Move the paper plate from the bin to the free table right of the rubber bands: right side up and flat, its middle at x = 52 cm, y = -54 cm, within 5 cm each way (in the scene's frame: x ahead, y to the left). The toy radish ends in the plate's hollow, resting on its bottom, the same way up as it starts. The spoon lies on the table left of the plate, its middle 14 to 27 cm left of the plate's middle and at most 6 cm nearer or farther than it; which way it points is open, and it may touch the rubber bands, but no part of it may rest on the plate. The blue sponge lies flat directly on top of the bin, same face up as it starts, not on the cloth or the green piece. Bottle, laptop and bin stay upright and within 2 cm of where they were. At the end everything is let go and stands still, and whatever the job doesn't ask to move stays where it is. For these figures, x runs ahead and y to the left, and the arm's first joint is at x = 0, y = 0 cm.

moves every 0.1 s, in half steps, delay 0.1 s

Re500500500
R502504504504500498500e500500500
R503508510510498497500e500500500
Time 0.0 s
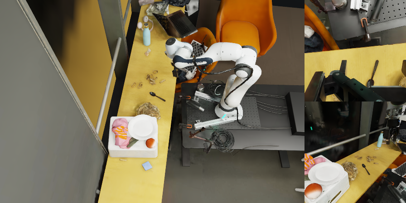C563 R550930533524597493477499403085e643836494

R502512517518496496500e499500502
R501516521525494494500e499500502
R499518524533494493500e498500503
R494518528538492494500e498500503
R488518531544490496500e498500503
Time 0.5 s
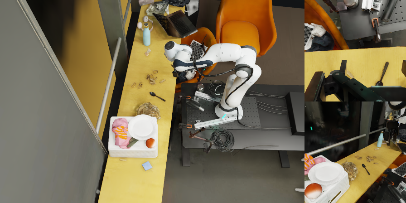C563 R550933537528596509481515403085e642836494

R483516535547486498500e499500504
R476512534550482501500e498500506
R466508532552480505500e498500506
R453504525554476509500e498500506
R441500515553470513500e498500506
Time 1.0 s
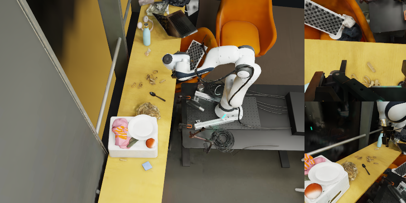C563 R545935544525587542493545411085e641837494

R430496502553464516500e496500505
R419494488553460520500e496500505
R410492469549454525500e496500505
R404494448545450527500e496500505
R401494429540444531500e496500505
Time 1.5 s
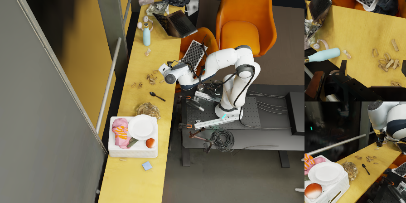C563 R530933541498568573508573432085e640837495

R400496407534440531500e495500506
R406500387530436530500e495500506
R413506367524434528500e494500505
R425512349518432526500e494500505
R437520336513430525500e493500502
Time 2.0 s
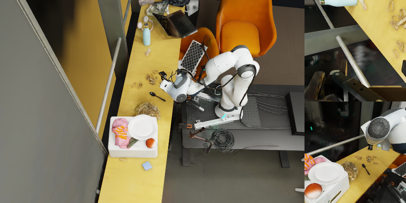C563 R513933523459550576516586452085e639837495

R453526325509428522500e493500502
R471532321504428518500e493500502
R488538319502430514500e495500504
R506542322500432510500e495500504
R521544329498434506500e493500502
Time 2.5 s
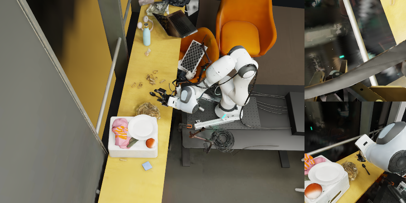C563 R505939485420538546525591468085e637837494

R533546339495438504500e494500501
R542546353494442501500e496500502
R550546367494446498500e495500504
R553544382495452496500e495500504
R553540399496458495500e496500502
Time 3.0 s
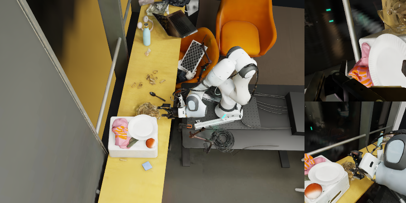C563 R512948456408538512535591478085e636837494

R549536417496464495500e496500502
R541530433496470495500e496500502
R533522450498478496500e496500502
R523514467497484498500e498500503
R513508483498492499500e499500502
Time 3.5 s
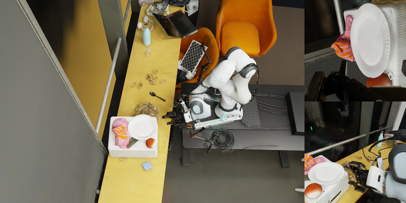C563 R520953444409541495541590485085e635837494

R506504492
R502502497
R501500496
R501500496
R501500496
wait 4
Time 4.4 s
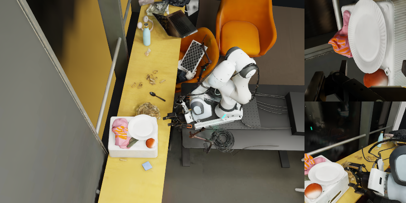C563 R521953443409541493542590485085e635837494

hold
R497508498499500502460
R492518497496500505460
R483544492496502512460
R471568488495504519460
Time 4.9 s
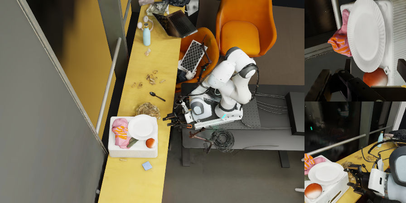C563 R520955442409540492541590483064e633838490

R464580488497504518466
R459584484498504516475
R458564485499502512484
R458544485501500508493
R469524488
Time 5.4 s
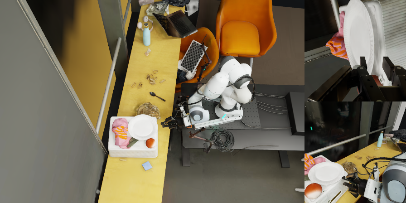C563 R516967442406533493533592480030e623840476

R476510492
R486500495
R491498495
R494498495
R495498496
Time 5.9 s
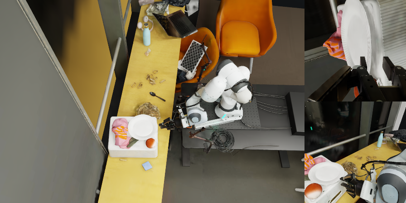C563 R514968441406532493533592481030e620842472

R495498496
R495498496
R495498496
R495498496
R494500498
R496500499
R496502502
R496502505
R498500506
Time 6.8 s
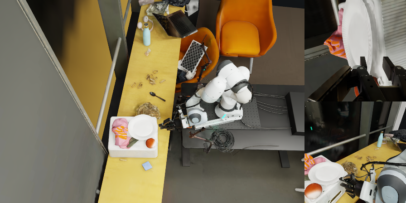C563 R513968440405531492532593481030e620842471

R498500506
R498500506
R491500505
R484500505
R476500504
R471502505
R466504504
R465504506
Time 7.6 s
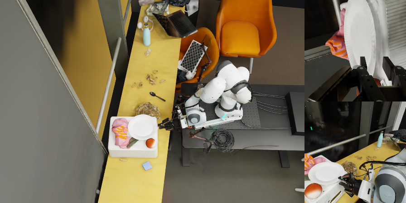C563 R510967440405530493530593481030e619843470

R468506506
R471506505
R479508504
R486508505
R494508505
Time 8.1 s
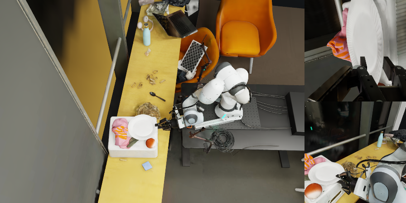C563 R506967440404529493530594481030e617844468

R498506506
R498506506
R498504506
R498504506
R498504506
R498504506
R498504506
R498502506
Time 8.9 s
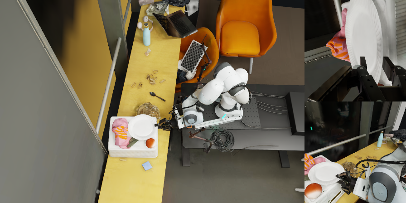C563 R505968440405530493531593481030e617844468

R499500504
hold
hold
hold
hold
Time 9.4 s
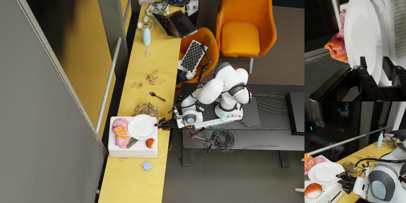C563 R505968440405531493532593481030e617844468

R500498500500500500470
R500498500500500500470
R500498500500500500472
R500498500500500500481
R500498500500500500490
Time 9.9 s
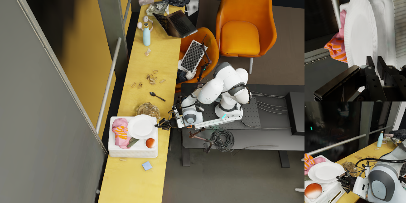C563 R505968441405531493532593481003e617844468

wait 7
R503490500
R506484499
R514462501
R520444503
R526426512
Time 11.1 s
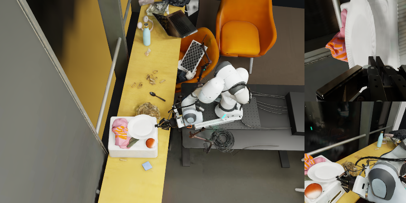C563 R505965440405531492532593480003e619843472

R531414522
R534418528
R533426533
R528446529
R523464526
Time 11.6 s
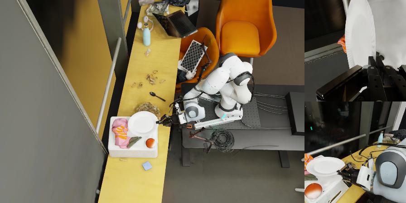C563 R508951442405531491532593480003e627839484

R518480519
R513494513
R510500510
R507504510
R505504509
